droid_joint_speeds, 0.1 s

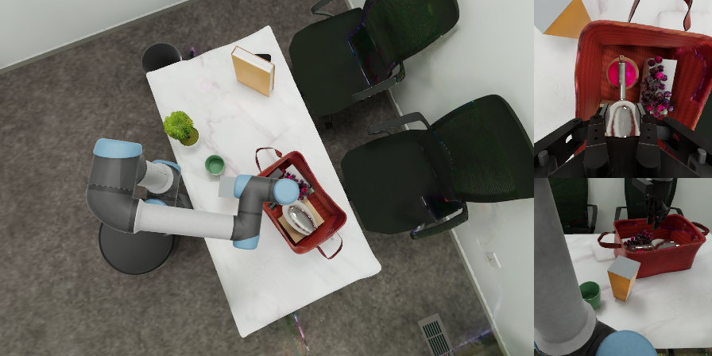R joints -214 -90 108 -107 -90 -142, 466 -147 231, 0 1 -100, 95 31 0, 36. Camera 383 -184 1508, 5 10 -99, 90 -43 0

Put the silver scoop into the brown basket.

[0.00, 0.00, 0.01, -0.01, 0.00, 0.00, 0.58]
